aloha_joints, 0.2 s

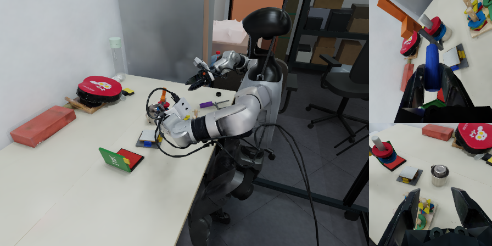R joints -29 -63 7 -47 106 49 -43, 284 -79 184, 75 47 -47, 53 -85 -1, 47. L joints -65 107 -87 2 -28 -51 -16, 295 194 193, 59 -71 -38, -59 -6 -81, 20. Camera -16 792 627, 28 -77 -57, -94 -35 0
[-1.135, 1.875, -1.518, 0.041, -0.488, -0.886, -0.279, 0.24, -0.508, -1.100, 0.130, -0.822, 1.854, 0.853, -0.744, 0.57]

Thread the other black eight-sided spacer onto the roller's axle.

[-1.135, 1.875, -1.518, 0.041, -0.488, -0.886, -0.279, 0.09, -0.221, -1.159, -0.074, -0.879, 1.791, 0.819, -0.667, 0.57]
